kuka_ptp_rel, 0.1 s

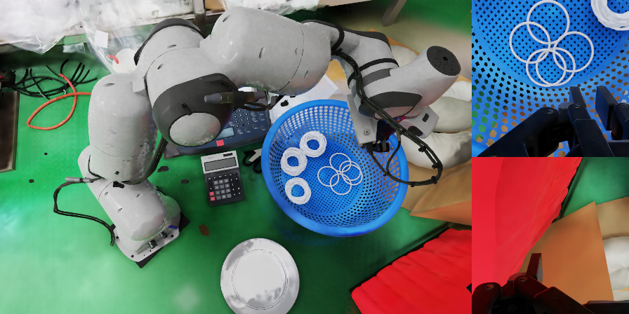R joints -4 -63 -6 -160 -3 126 -9, 348 -361 399, 48 -2 -88, -1 100 -3, 89. L joints -4 24 -28 -100 13 120 2, 569 -10 208, 0 0 -100, 65 76 0, 20. Camera 55 3 963, 26 27 -93, 71 -71 0

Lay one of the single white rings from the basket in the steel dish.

L: PTP_REL {A1 -0.21, A2 0.14, A3 0.07, A4 -0.52, A5 -0.01, A6 0.83, A7 -0.96}
L: GRIP(20.6)
